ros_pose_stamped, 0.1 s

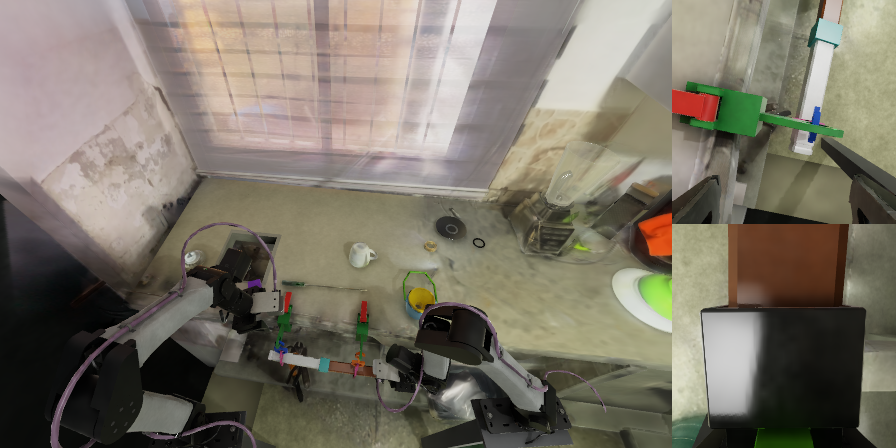R 146 -124 -170, 19 32 -93, 98 -12 16, 32. L 239 244 105, 0 -41 -91, -100 -4 2, 56. Camera -79 64 875, 64 -3 -77, -4 -100 0
right_pose: {position: {x: 0.1455, y: -0.1242, z: -0.1696}, orientation: {x: -0.726, y: -0.661, z: -0.180, w: 0.057}}
right_gripper: {position: 0.0317}
left_pose: {position: {x: 0.2390, y: 0.2438, z: 0.1052}, orientation: {x: 0.706, y: -0.676, z: 0.146, w: 0.153}}
left_gripper: {position: 0.0562}

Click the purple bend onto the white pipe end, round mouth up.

right_pose: {position: {x: 0.1456, y: -0.1240, z: -0.1696}, orientation: {x: -0.726, y: -0.661, z: -0.181, w: 0.057}}
right_gripper: {position: 0.0206}
left_pose: {position: {x: 0.2615, y: 0.2992, z: 0.1030}, orientation: {x: 0.710, y: -0.620, z: 0.203, w: 0.266}}
left_gripper: {position: 0.0568}
